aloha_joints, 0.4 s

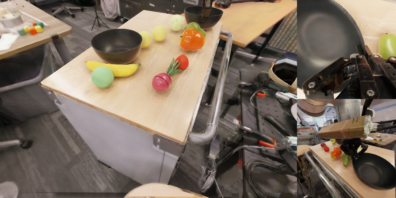R joints -16 -2 -9 -140 -14 142 -25, 444 -229 56, 2 -16 -99, -17 97 -17, 7. Camera 389 460 294, 27 -60 -75, -92 -40 -1
[-0.286, -0.042, -0.149, -2.436, -0.241, 2.481, -0.434, 0.07]

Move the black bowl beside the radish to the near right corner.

[-0.288, -0.027, -0.153, -2.439, -0.271, 2.509, -0.404, 0.00]
